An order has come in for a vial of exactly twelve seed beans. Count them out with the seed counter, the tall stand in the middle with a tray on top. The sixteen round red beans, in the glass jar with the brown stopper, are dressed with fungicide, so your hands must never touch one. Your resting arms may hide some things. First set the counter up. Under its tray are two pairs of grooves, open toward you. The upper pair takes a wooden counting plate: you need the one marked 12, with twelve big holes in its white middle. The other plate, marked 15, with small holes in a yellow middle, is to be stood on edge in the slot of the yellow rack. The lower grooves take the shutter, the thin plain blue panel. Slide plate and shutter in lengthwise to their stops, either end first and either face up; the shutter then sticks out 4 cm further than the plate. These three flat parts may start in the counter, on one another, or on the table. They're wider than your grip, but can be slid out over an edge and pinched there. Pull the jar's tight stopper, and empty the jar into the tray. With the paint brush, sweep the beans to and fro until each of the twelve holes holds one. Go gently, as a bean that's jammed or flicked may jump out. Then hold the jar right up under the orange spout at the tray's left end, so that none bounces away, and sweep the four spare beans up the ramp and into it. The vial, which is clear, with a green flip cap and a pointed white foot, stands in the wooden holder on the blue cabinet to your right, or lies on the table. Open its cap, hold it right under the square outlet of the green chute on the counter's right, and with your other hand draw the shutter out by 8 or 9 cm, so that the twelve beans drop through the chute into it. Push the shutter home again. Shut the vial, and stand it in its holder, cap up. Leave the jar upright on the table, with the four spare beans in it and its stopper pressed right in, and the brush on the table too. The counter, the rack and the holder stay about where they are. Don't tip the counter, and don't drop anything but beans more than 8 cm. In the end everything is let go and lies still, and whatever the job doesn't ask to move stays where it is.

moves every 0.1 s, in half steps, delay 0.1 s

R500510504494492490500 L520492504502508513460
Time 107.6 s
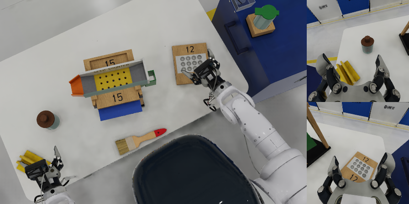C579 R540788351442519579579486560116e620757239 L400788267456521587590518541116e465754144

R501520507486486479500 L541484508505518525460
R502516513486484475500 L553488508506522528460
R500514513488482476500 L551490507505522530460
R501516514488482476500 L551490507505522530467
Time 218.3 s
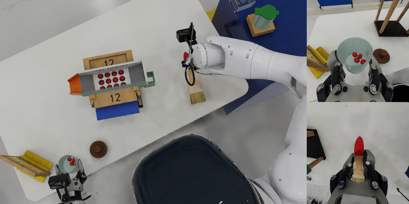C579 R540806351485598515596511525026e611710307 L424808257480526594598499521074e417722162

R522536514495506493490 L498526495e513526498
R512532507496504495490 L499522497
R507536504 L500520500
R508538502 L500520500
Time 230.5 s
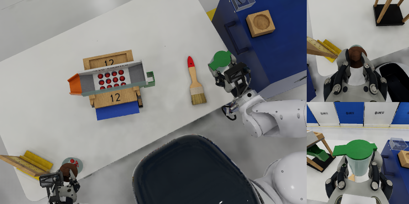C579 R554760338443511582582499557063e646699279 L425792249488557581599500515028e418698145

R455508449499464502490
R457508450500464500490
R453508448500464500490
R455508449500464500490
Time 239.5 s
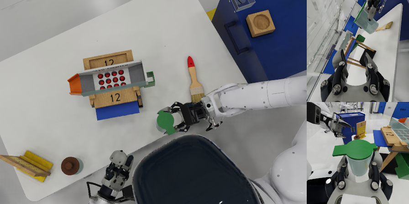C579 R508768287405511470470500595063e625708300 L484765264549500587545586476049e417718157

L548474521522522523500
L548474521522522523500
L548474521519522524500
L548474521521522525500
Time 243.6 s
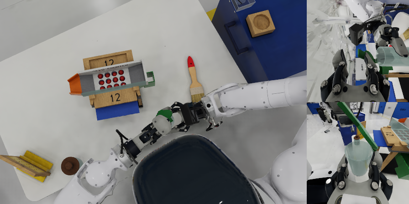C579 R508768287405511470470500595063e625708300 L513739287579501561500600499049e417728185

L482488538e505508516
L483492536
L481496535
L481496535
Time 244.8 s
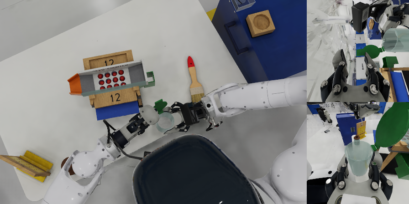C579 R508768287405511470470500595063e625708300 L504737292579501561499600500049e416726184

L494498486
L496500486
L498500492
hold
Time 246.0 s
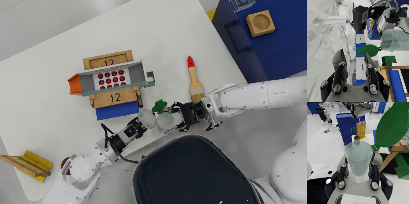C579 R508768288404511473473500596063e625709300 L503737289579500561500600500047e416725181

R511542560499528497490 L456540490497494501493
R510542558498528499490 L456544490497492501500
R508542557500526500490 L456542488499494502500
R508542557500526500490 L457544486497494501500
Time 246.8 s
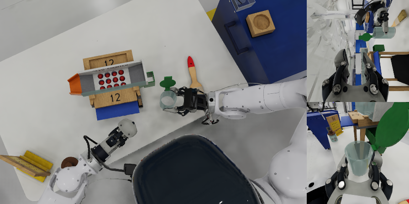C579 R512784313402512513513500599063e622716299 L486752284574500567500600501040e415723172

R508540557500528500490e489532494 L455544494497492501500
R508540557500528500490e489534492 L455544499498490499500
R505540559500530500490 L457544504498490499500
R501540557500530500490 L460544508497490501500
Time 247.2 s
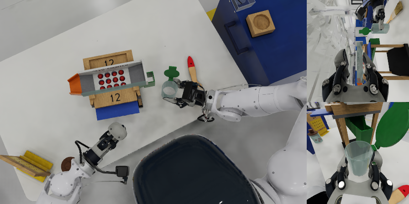C579 R514793326407512533534500594063e619722299 L477759284570500571500600500040e416724170

R497522530500516500490 L476528507499494502500
R496520525500514500490 L479524509500492500500
R496522534500520500490 L478524511500492500500
R495524531500520500490 L478528511497492501500
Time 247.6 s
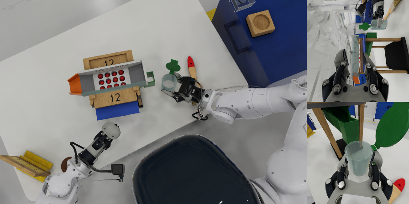C579 R514798333412513546547500588063e615727298 L472764286566500575500600500040e417725170

R496516520500512500490 L485518508
R492512511502508501490 L487516507500496500500e507514499
R487512507502506501490 L487516507500496500500e507516499
R485512503500504500490 L487514507498494499500
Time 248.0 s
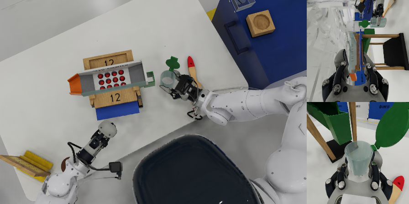C579 R512801336416513552553500585063e612730298 L469767287564500577500600500040e417727171

R486510504500504500490 L490512506
R488510505 L490512506
R489510503500504500490 L489510508500496500500
R488510505 L489510508
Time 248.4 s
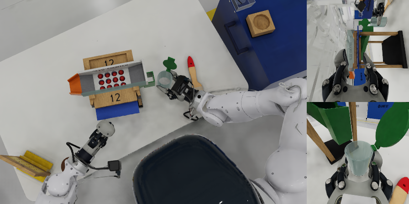C579 R510803337417513554555500584063e609733298 L467769288562501579500600499040e418728171

R490506502502504501490 L493508505
R496502503e499510493 L496504503
hold
hold
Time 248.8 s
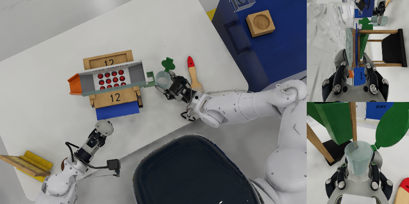C579 R509804337418512556556500583063e608735297 L466770289561501579500600499040e418729172

hold
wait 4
R479502493 L510502515
R462504486497500501490 L521502529
R466502487 L517498523
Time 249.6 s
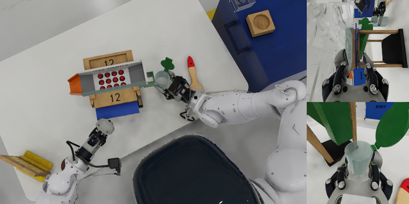C579 R506804336418513556556501583063e607736297 L468770291561501579500600499040e419730173

R472502492 L515500519
R473502495 L514502521
R471498491 L518500521
R482498495 L510502512
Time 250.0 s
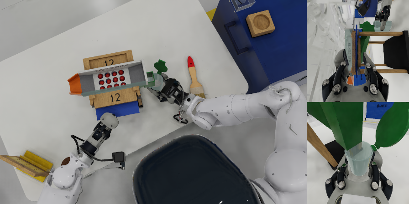C579 R501805334418513556556501583063e603738297 L471770296561500579500600499040e420732176

R486498497 L507502508
R486498497 L507502508
R481498497 L509502509
R481498497 L507502508
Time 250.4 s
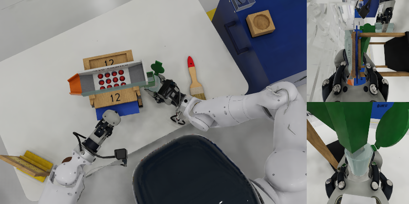C579 R498805333418513556556501583063e601738297 L472770297561500579500600500040e420733178

R481498497 L507502508
R484498496 L508502506
R489498499 L505502503
R496498500
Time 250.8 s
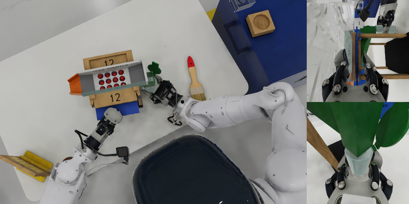C579 R496805332418513556556501583063e600739297 L473770299561500579500600500040e421734179

hold
hold
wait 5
L500500500500498500460
L500500500500498500460
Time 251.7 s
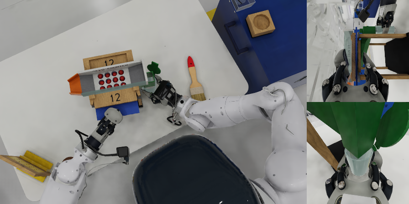C579 R495805333418513556556501583063e599739297 L473770299561501580500600499026e421734179

L503500499500500500474
L501502498500500500494
hold
hold
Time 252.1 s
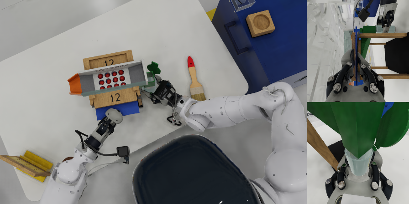C579 R495805333418513556556501583063e599739297 L473770299561500580500600500004e421734179

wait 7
L503500490
L504500480
L505500473
L505500473
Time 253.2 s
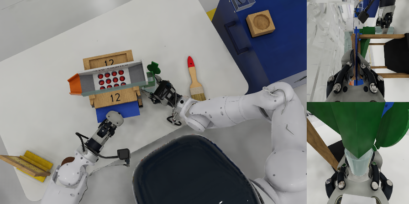C579 R495805333418513556556501583063e599739297 L474770295561501580500600499004e420733177

L505500473
L504500475
L505500473
L505500473
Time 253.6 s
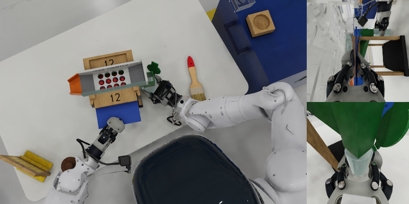C579 R495805333418513556556501583063e599739297 L475770290561501580500600500004e420731173

L505500473
L505500473
L504500475
L504500475
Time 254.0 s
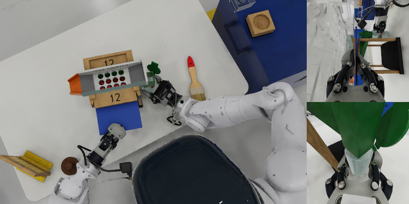C579 R495805333418513556556501583063e599739297 L476770285561501580500600500004e419730169

L506500476
L504500480
L504500484
L503500486
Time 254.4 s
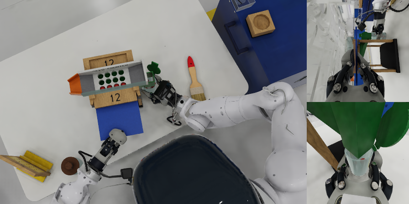C579 R495805333418513556556501583063e599739297 L477770281561501580500600499004e419728166

L504500484
L504500484
L502500488
L501500494
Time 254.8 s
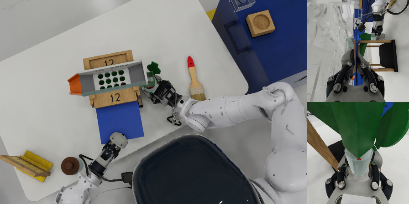C579 R495805333418513556556501583063e599739297 L477770278561501580500600499004e419727165

hold
hold
hold
hold
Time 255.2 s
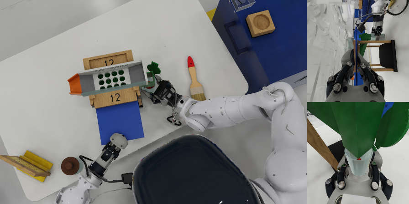C579 R495805333418513556556501583063e599739297 L477770278561501580500600499004e419727164

hold
hold
hold
hold
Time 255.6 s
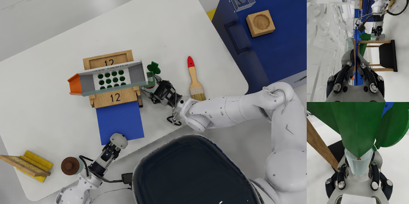C579 R495805333418513556556501583063e599739297 L477770278561500580500600499004e419727165

L494500520
L488500539
L484500555
L484500560
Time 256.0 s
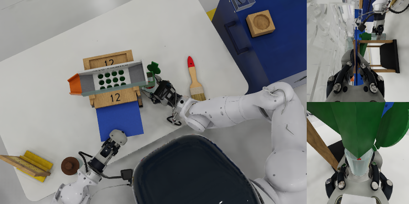C579 R495805333418513556556501583063e599739297 L476770283561500579500600499004e419729168

L488500539
L488500535
L489500537
L488500539
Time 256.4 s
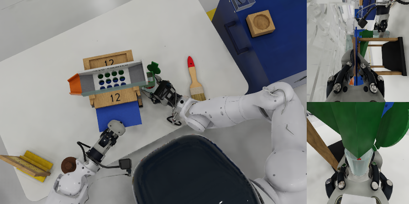C579 R495805333418513556556501583063e599739297 L475770291561500579500600499004e420731173

L491500525
L491500520
L491500520
L490500522
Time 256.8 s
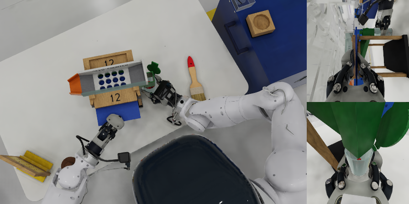C579 R495805333418513556556501583063e599739297 L474770295561500579500600500004e420733177

L491500520
L492500516
L492500514
L493500517
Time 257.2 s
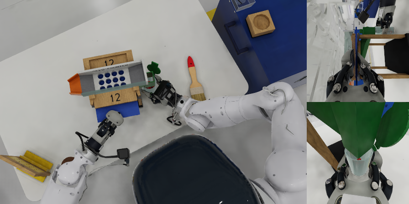C579 R495805333418513556556501583063e599739297 L474770298561500579500600500004e421734179

L493500517
L494500511
L495500504
L495500504
